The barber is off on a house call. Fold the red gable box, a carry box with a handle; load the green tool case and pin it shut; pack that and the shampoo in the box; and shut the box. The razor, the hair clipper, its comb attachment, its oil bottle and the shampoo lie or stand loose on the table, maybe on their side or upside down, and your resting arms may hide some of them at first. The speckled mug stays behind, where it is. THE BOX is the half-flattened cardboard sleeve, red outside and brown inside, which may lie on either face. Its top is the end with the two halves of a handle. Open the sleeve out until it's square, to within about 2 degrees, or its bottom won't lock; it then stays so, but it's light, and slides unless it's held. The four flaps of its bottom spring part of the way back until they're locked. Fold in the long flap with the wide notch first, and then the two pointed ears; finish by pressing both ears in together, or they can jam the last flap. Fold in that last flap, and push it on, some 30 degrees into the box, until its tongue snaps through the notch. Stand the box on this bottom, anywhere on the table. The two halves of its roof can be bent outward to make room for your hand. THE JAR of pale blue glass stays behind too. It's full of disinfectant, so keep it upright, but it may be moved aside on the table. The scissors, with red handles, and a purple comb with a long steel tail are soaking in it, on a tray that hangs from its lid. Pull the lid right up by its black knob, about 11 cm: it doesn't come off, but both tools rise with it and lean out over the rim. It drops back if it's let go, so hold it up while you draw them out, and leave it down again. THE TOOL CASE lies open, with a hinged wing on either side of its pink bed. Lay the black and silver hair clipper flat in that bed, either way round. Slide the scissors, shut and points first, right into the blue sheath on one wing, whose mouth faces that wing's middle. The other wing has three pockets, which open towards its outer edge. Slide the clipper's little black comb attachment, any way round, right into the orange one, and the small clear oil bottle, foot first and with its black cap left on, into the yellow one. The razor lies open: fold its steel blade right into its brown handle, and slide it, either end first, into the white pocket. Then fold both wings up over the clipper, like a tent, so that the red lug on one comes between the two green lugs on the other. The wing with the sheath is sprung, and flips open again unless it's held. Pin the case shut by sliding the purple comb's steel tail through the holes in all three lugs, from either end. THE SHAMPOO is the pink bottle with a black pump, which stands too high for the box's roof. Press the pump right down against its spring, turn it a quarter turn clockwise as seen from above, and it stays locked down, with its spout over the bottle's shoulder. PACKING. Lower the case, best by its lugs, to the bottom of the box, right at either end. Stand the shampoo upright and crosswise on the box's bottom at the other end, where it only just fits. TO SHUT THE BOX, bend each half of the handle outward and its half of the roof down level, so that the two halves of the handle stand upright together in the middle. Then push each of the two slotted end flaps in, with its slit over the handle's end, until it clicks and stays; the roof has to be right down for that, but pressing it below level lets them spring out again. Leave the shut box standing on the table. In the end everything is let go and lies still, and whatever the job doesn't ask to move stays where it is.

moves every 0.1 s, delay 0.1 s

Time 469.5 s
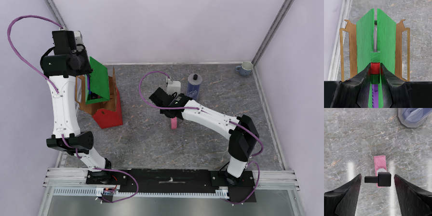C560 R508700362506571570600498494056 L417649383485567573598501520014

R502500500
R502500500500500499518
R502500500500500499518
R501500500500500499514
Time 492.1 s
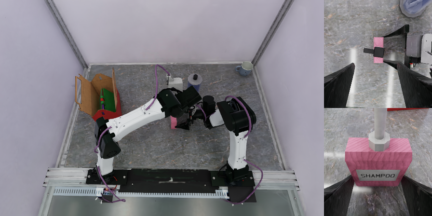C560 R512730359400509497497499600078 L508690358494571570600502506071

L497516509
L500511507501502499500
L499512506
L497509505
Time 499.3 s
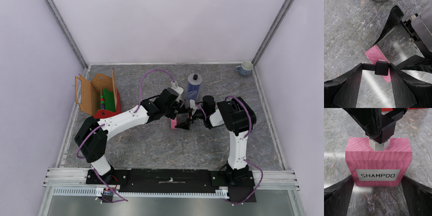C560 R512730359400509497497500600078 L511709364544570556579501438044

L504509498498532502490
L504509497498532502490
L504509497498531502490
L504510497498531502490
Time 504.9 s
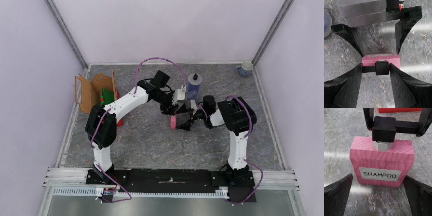C560 R513729358400508494494499600086 L514709361572569493490501401044

R498503505500504498500 L499507501498495503490
R498503505500504498500 L499507501498495503490
R506501506500504498500 L499503502498495503490
R514499506500504498500 L499499502498495503490
R522497507499504498500 L499491502498495503490
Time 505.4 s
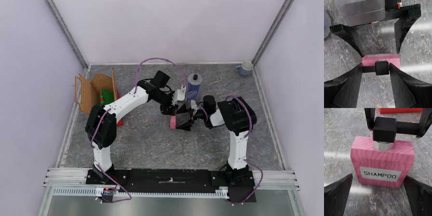C560 R513729358401507493493497600086 L514709361572569492488501401044

R528495508498504498500 L499482502498494503490
R532493508498505498500 L499468504498493503490
R532494510499506497500 L501456504499492502490
R534489511501512492500 L502444503500489499490
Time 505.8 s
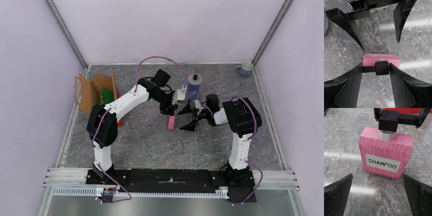C560 R519727356401505490490501599086 L513707361568573490488498401044

R537485510501517487500 L503436501501487496490
R540481506500521482500 L502441497501481495490
R542483505499525477500 L501443493501476495490
R545491502496527474500 L500442491503471493490
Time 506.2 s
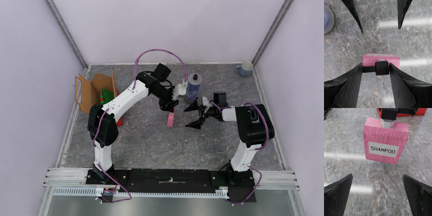C560 R527715356401510500499497600086 L512699362566575495496497400044

R547498499493528472500 L502442488505468491490
R549501499491529471500 L503444489506465490490
R550501498490530471500 L505445495507463488490
R541508501491524476500 L507446499507461487490
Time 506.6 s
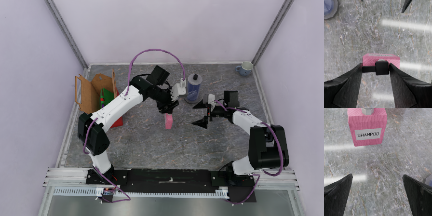C560 R536707354405526518518497598086 L509692355563577511517500401044

R532514504493519481500 L506446501508460486490
R525519509493514485500 L506446501508460485490
R521518511495512488500 L505444501508459484490
R520514513497511489500 L504443501509459483490
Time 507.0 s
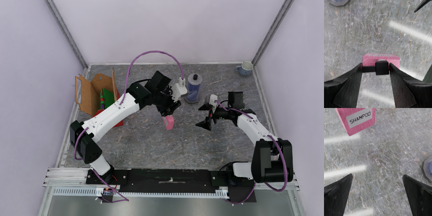C560 R539707351409534523524500597086 L508687352556577530542505409044

R519512514499510490500 L503443501509458482490
R517511514499509490500 L501441500510458482490
R513509511500507492500 L499439498510458481490
R509507508500505494500 L497436499510458480490
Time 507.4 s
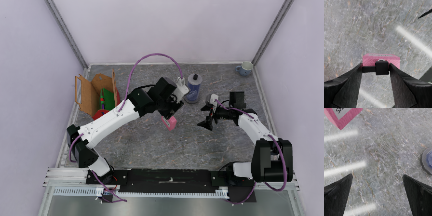C560 R543709353412539527530500595086 L508683349545576547564510424044

R506505505501504495500 L496433499511458479490
R504503503501502497500 L494434500511460479490
R501501502 L493439500511462479490
R500500500 L487440501511465480490
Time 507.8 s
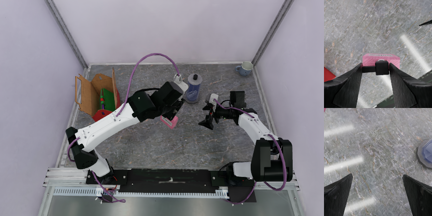C560 R544710355415543530533499594086 L506671346534570562581512443044

R499499500 L481440501512466481490
R498499500 L475436503512473481490
R498499500 L471432505514480481490
R499499500 L470434507514485481490
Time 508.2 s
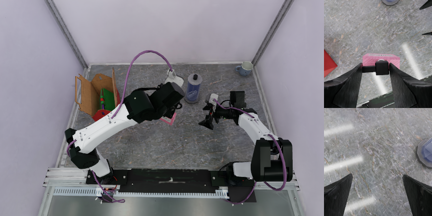C560 R545711355415544530533499594086 L501662346524566571590513458044

L466432506514488481490
L464425505515490479490
L470433506514490479490
L471435505514491480490
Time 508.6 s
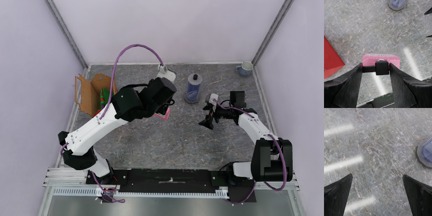C560 R545710355415543531533499594086 L493652346525562575591513460044

L468441504513491481490
R499499499 L462441505513490482490
R499499499 L459441504513489481490
R499499498 L454441502513488480490
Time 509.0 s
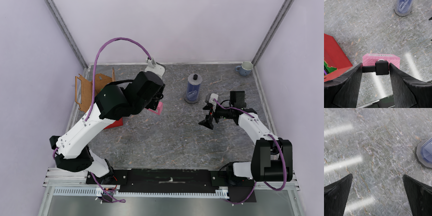C560 R545710355415543531533498594086 L485646348523558578591515462044

R499499498 L452443501513487480490
R499499499 L453449501512487481490
R499500499 L452454503512485482490
L453459506512484482490
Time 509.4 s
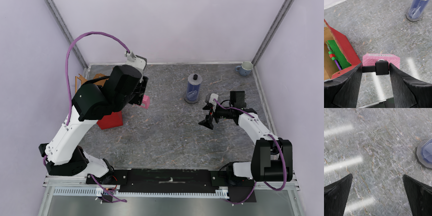C560 R544710355415543530533498594086 L471638349518554582594515470044

L455462507511484482490
L455465510511482483490
L457469511511482484490
L459471512512482484490
